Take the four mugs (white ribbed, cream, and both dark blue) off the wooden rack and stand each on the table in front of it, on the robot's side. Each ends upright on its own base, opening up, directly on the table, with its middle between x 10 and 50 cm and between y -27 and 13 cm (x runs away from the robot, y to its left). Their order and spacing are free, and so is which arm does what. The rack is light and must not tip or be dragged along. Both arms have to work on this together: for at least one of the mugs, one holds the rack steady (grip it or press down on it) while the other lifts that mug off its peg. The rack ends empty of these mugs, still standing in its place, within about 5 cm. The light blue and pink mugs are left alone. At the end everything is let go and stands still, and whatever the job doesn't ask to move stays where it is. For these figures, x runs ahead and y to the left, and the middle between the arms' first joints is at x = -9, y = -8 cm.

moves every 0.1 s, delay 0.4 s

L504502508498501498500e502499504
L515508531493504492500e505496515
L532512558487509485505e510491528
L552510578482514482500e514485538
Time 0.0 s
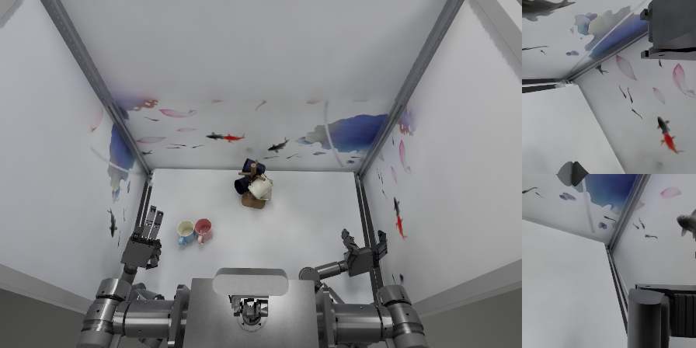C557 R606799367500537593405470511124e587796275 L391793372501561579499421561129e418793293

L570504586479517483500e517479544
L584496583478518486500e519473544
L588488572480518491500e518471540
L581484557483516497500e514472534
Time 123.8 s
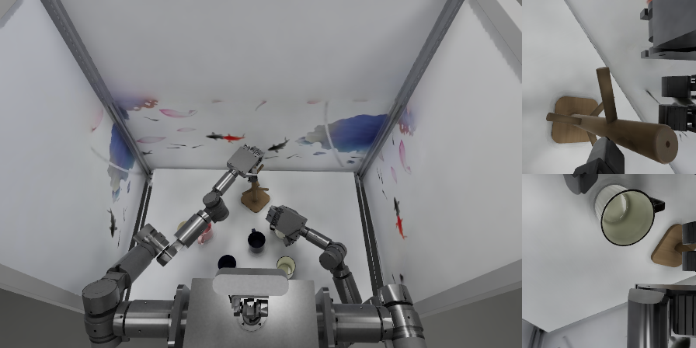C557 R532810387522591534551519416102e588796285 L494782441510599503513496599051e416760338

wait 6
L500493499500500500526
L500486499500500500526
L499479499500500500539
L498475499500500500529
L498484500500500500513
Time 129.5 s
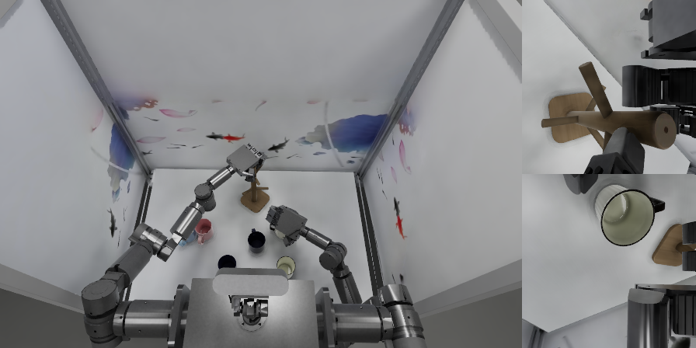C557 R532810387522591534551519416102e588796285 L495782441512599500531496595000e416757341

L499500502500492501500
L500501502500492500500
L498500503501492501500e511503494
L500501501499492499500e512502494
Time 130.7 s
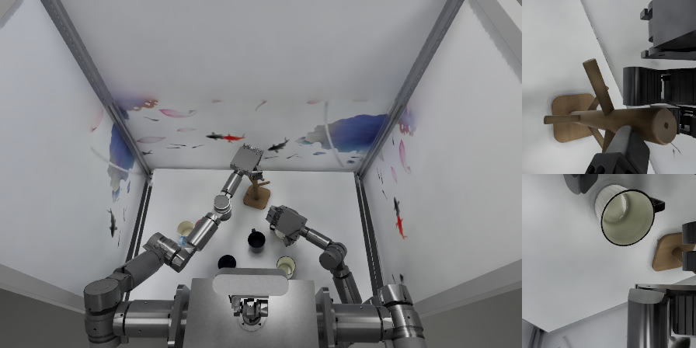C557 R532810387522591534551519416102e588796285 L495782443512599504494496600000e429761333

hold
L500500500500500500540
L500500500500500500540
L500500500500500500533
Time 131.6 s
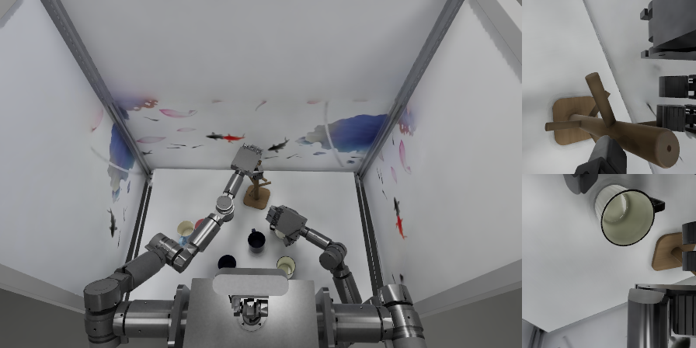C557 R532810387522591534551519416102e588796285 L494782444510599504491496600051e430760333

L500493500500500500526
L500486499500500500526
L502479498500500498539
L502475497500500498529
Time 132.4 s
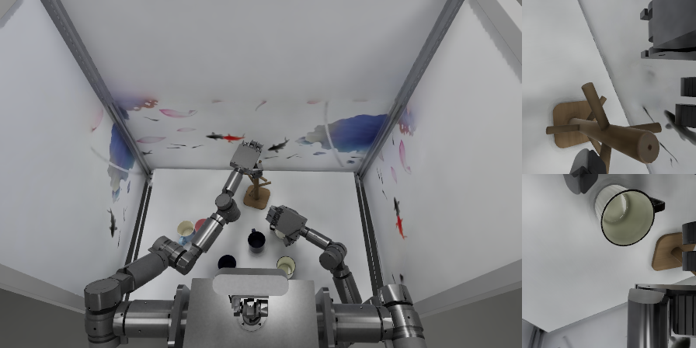C557 R532810387522591534551519416102e588796285 L493775443508600505491496599102e433760331

L488482476
L487483476
L489485480
L490487484
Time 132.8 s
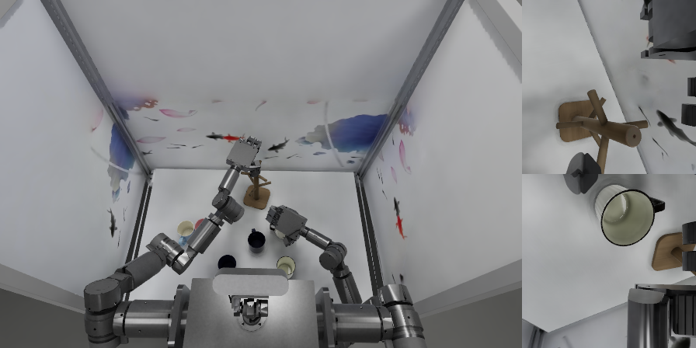C557 R532810387522591534551519416102e588796285 L490764437510599505491496600103e429762332

L495493491
L499499497
hold
hold
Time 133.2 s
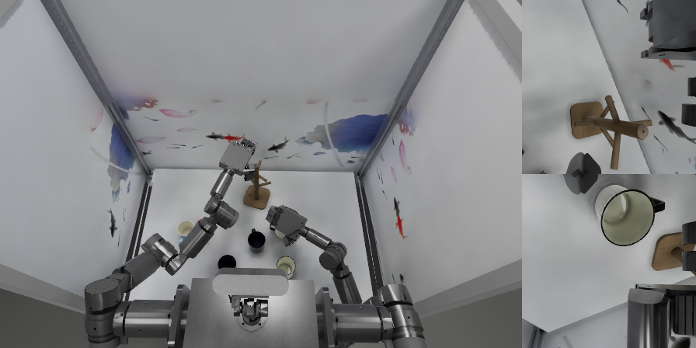C557 R532810387522591534551519416102e588796285 L486758429510599505491496600104e424765332

hold
hold
hold
hold
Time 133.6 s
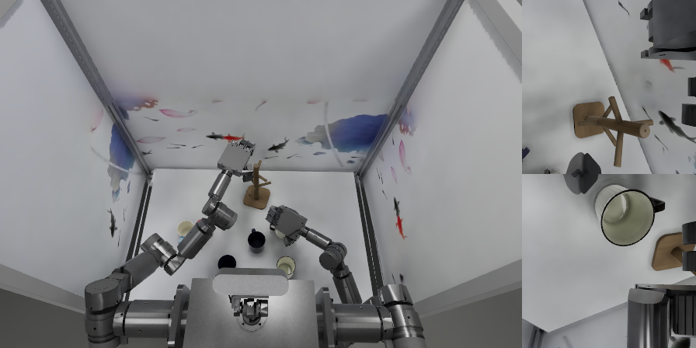C557 R532810387522591534551519416102e588796285 L485757428510599505491496600104e422766332

hold
hold
hold
hold
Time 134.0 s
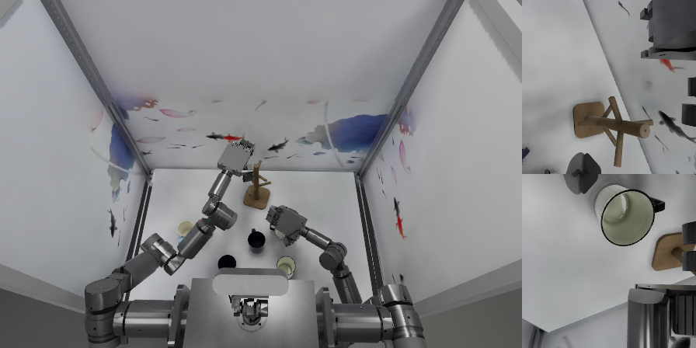C557 R532810387522591534551519416102e588796285 L485757428510599505491496600104e422766332

hold
hold
hold
hold
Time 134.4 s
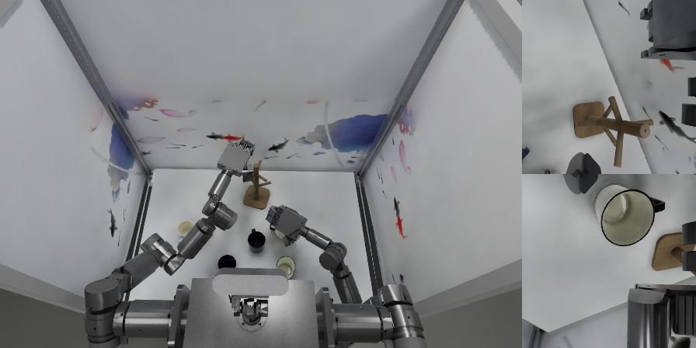C557 R532810387522591534551519416102e588796285 L485757428510599505491496600104e422766332

done
